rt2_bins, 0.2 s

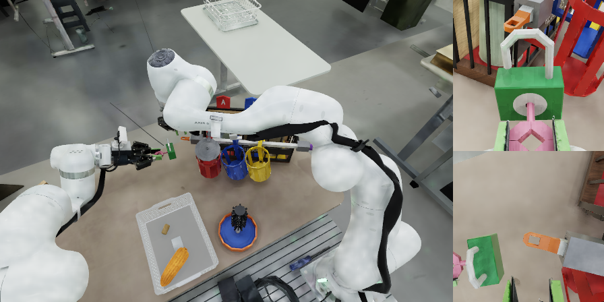R 638 -76 249, 17 -6 -98, -27 -96 1, 22. L 657 28 144, -14 -93 -33, -99 11 12, 32. Camera 21 49 943, 53 -27 -80, -45 -89 0

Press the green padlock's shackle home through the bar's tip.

0 128 128 128 128 128 128 187 132 121 129 126 122 120 255
